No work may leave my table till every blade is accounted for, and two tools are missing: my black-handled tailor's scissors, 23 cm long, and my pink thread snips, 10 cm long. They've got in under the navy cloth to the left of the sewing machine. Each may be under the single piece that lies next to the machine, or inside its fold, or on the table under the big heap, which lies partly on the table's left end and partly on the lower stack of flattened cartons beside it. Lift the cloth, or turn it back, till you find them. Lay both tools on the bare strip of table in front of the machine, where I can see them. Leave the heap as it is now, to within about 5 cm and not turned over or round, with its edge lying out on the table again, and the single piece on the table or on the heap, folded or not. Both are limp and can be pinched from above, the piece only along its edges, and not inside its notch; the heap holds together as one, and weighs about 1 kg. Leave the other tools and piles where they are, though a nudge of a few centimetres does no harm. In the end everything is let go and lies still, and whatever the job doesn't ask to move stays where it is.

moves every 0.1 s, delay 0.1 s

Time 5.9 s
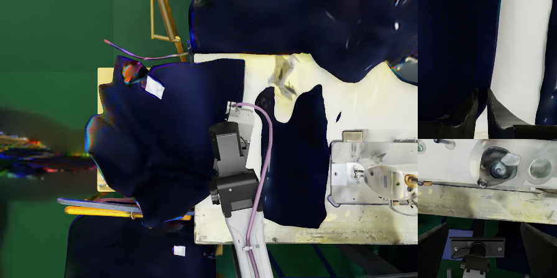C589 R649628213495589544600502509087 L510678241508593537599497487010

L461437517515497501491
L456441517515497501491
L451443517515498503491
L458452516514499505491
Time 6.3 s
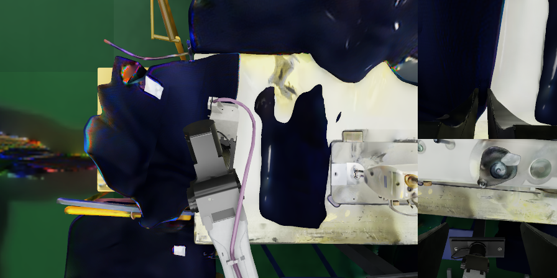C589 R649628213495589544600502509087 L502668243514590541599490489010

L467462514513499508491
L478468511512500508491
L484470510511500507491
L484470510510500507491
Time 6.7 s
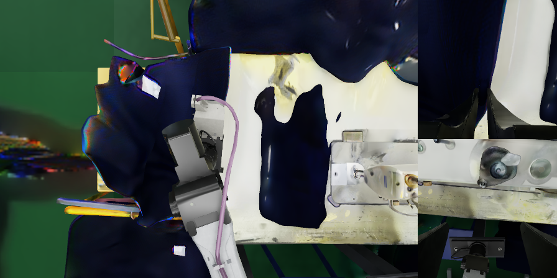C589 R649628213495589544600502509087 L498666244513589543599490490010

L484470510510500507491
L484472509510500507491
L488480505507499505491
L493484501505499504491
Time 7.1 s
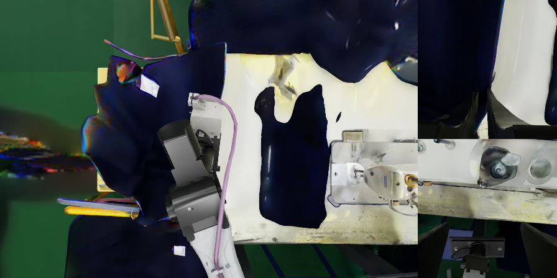C589 R649628213495589544600502509087 L494663246510587548599495489010

L498485500504500502491
L501487500503500501491
L502490500
L502495500
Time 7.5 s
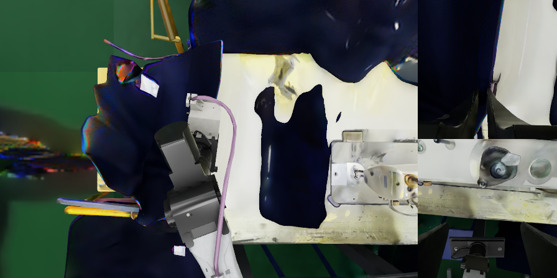C589 R649628213495589544600502509087 L493660246507586550599498489010

L503496500
L503496500
L503496500
L503497500
L503498499
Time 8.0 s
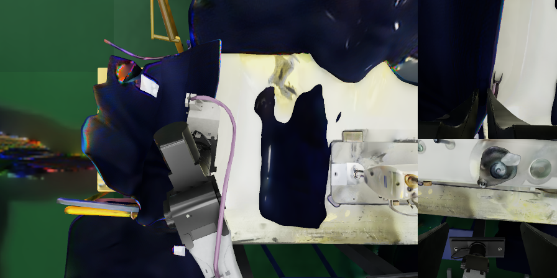C589 R649628213495589544600502509087 L493659246506586550599499489010

L503498499
L503498499
L503498499
L503499499
L503499500
L503499500
L503499500
L503499500
L503499500
L503499500
L502500500
L502500500
L487497501504500499491
L471495501508500498491
L457494503511500498491
L450497504511501499491
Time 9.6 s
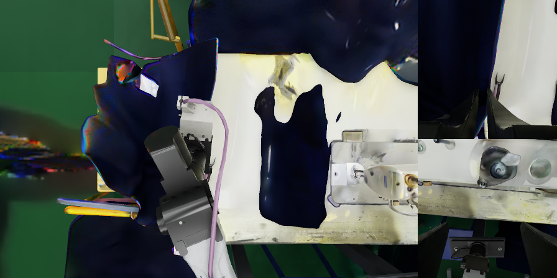C589 R649628213495589544600502509087 L487656246507582557600497492010

L449504505509503500491
L448510507507503501491
L447518510506503500491
L448525513506504499491
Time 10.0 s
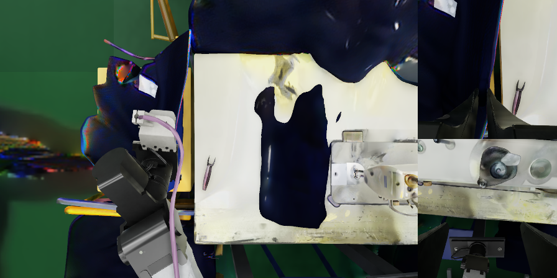C589 R649628213495589544600502509087 L471649247506573568600499493010

L448530513506504498491
L448534512506504498491
L449539511506504497491
L450543511507504496491
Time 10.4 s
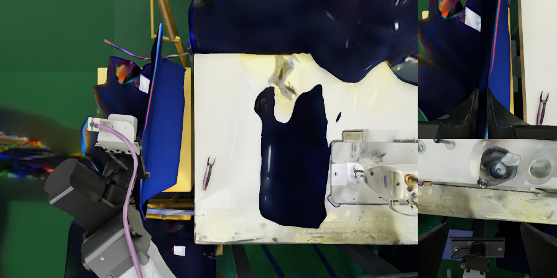C589 R649628213495589544600502509087 L455648249505564577600501493010

L451548510507503496507
L454551510507502495500
L460553508504500494516
L464553507501497494516
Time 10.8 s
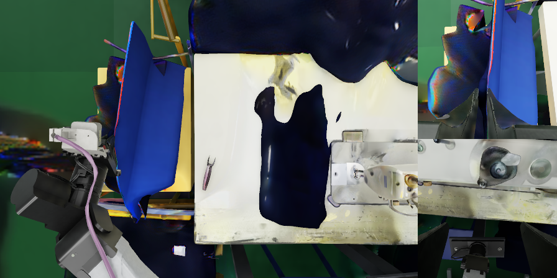C589 R649628213495589544600502509087 L441651251504554584600503493012

L467552507500493494529
L468554507500490493519
L479556503496493492511
L489564498492495489500
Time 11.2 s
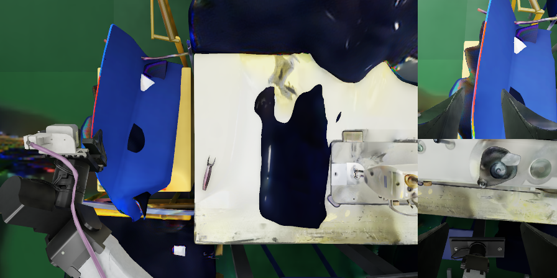C589 R649628213495589544600502509087 L431649254497545589600506500043

L492563498491497491500
L493563498490498492500
L493560498491498493500
L493559498491498493500
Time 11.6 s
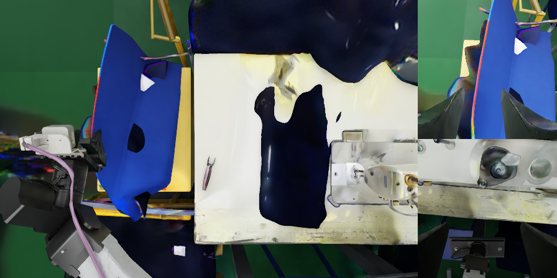C589 R649628213495589544600502509087 L431651254497545589600503502043

L493556498491498494500
L494544498493499495500
L496526498496499498500
L499508499
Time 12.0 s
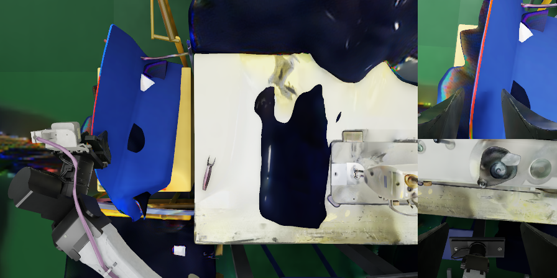C589 R649628213495589544600502509087 L429666253498552585600496504043

L500497501
L500494502
L500494502
L501494502
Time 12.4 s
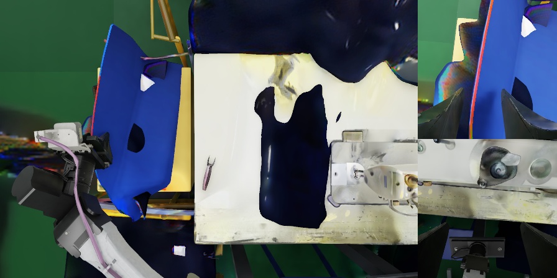C589 R649628213495589544600502509087 L429667253498552585600497504043

L501495501
L501495501
L501495501
L502495501
L502495501
L501496501
L500483491502501500505
L498470481503501500505
L496457472504501500507
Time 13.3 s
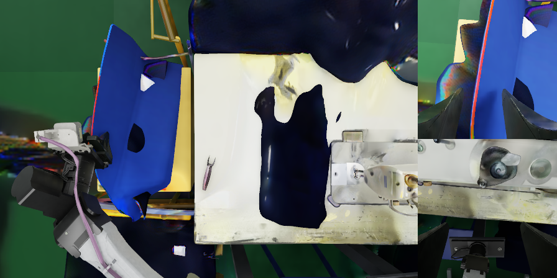C589 R649628213495589544600502509087 L429666252499553585600496504048

L494445468506500501500
L497440468507501502507
L502440471508502503500
L528455481499507503500
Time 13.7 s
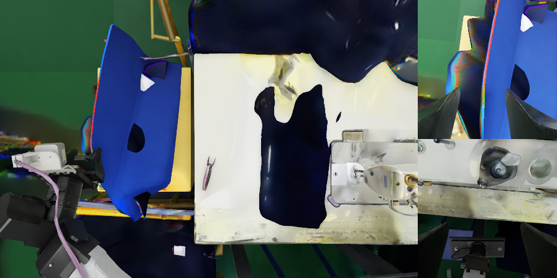C589 R649628213495589544600502509087 L426654241497550587600495506056

L553472488489510503500
L565486495484512505500
L569490502483514508500
L569498495487512508494
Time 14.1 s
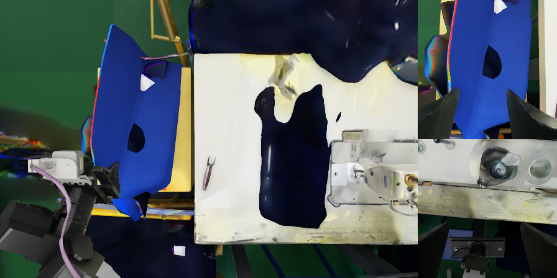C589 R649628213495589544600502509087 L447650237509564576600492495056

L566509486492508507494
L565521477496505505489
L565529473498504503492
L563540474499504500495
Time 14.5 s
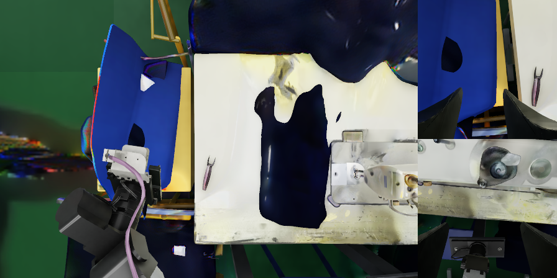C589 R649628213495589544600502509087 L469656233512568572599499485044

L561549475498503498500
L557556476497502497500
L556559477497502497500
L545558481498501497500
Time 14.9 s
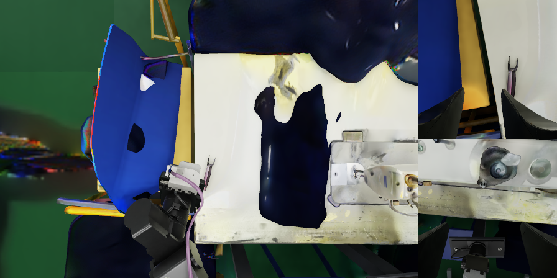C589 R649628213495589544600502509087 L486671227515567573598501479043

L534558484497499496500
L519539488497498496500
L510520492496498497500
L504507497498498498500
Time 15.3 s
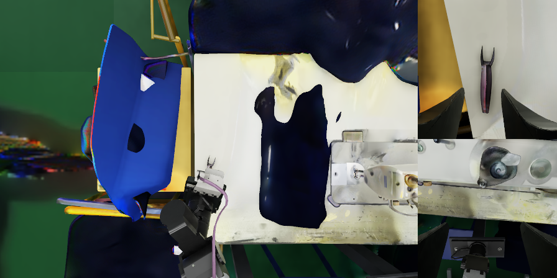C589 R649628213495589544600502509087 L496686223517567572597500477043

L503505499498498498500
L504505498498499498500
L504505498498499498500
L503505498
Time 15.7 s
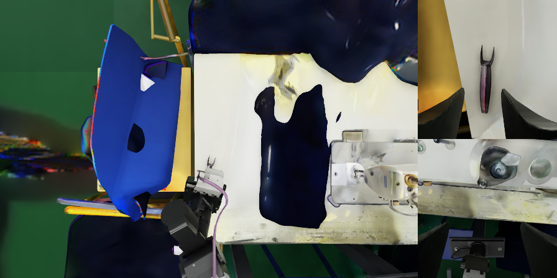C589 R649628213495589544600502509087 L496686223517567572598500478043

L502504498
L501503499
L501503499
L501503499
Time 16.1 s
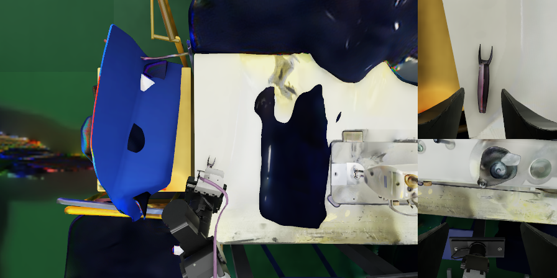C589 R649628213495589544600502509087 L497687223517568572598499479043

L501502499
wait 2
L499517500
L498532501
L499537498
L500532496
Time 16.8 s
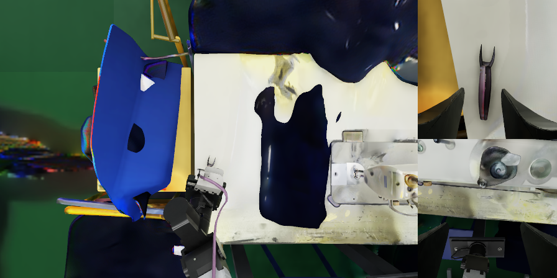C589 R649628213495589544600502509087 L497695223517568571598498479043

L499517499
L498508501
L499508498
L500508497
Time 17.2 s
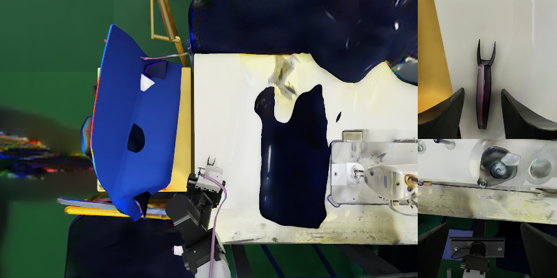C589 R649628213495589544600502509087 L497698224517567572598499479043

L500509496
L500509496
L500509496498500499490
L500510496498500499490
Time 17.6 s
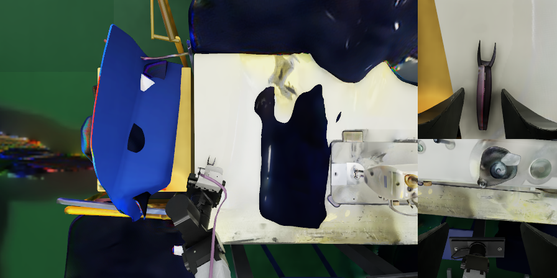C589 R649628213495589544600502509087 L497698224517567573598499478039

L499510496498500500484
L499510495497499500490
L499510494497499500485
L499510494497499500490
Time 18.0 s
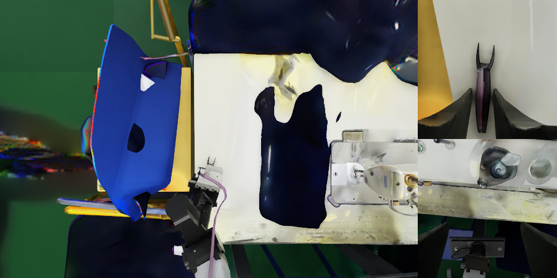C589 R649628213495589544600502509087 L497698225518566573597498478021

L499510494497499500487
L500509494497499500491
L500506494496499500484
L500502494496499500484
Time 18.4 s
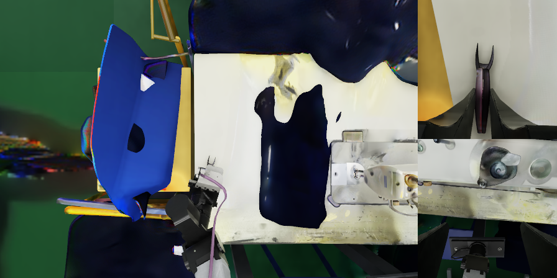C589 R649628213495589544600502509087 L497698225518565574597498477016

L500494494497499500484
L499485495
L498457497
L496430501
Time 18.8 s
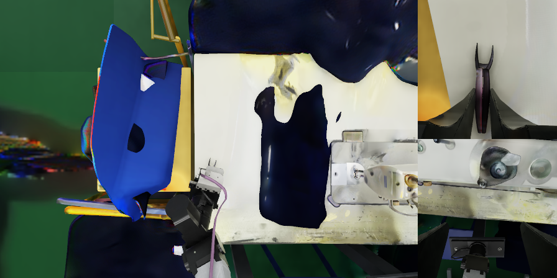C589 R649628213495589544600502509087 L499697220520571568597493479016

L492432511506500505490
L487438524514501508490
L490457520512501506490
L494469513509501504490
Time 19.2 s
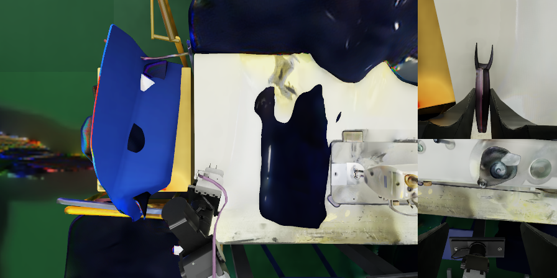C589 R649628213495589544600502509087 L498688220519573566598493480016

L495469514509501504490
L495469514509501504490
L495471512508501504490
L497478509507501503490
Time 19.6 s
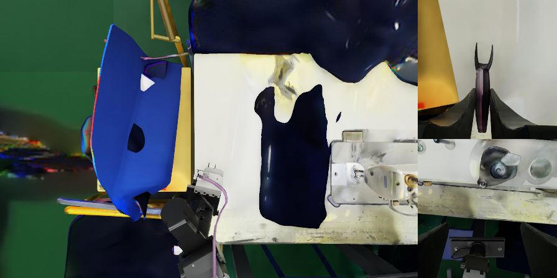C589 R649628213495589544600502509087 L497685221518571568598495480016

L500489504503501501490
L501498501
hold
hold
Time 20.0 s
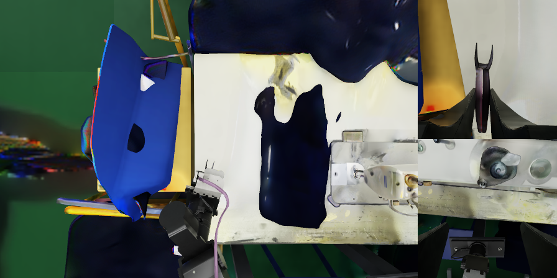C589 R649628213495589544600502509087 L496680223516568571598499479016

L502501500
hold
hold
hold
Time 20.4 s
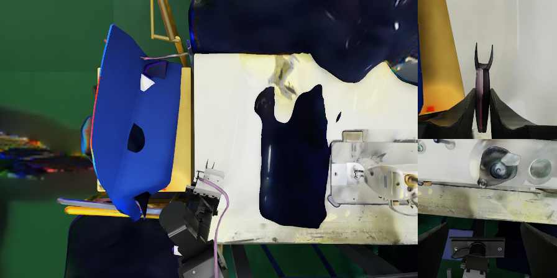C589 R649628213495589544600502509087 L497680223517568571598498479016

hold
L525500490500501500490
L550498481500502500490
L571498471499502499490
L573500468499500499490
L569505466497497499490
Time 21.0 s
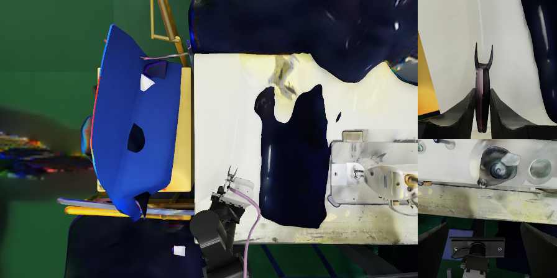C589 R649628213495589544600502509087 L518676218523566572595500470016

L566508465496495499490
L563509466496494499490
L561509466496492500490
L559511466495491500490
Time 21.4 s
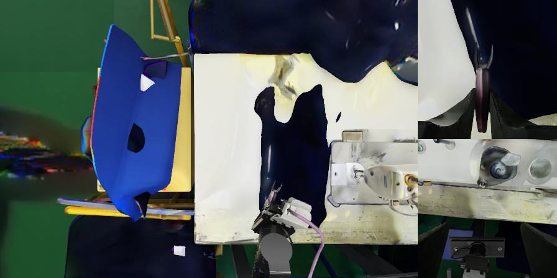C589 R649628213495590544600502509087 L545674208529565570592500462016

L557511467495490501490
L553512468495489501490
L552510471497488502490
L553507477499487502490
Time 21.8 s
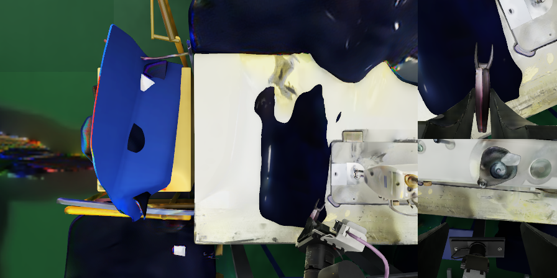C589 R649628213495590544600502509087 L571675196533568565590498456016

L556502482501487501490
L558498490503493500490
L559499494503500500490
L560503498503511500490
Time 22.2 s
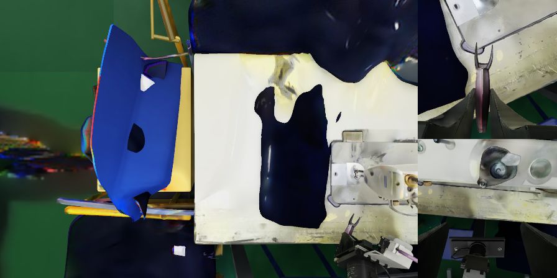C589 R649628213495590544600502509087 L594676188534570563588499453016

L564505498503520500490
L566508497502527501490
L569511495501533502490
L570513493501536503490
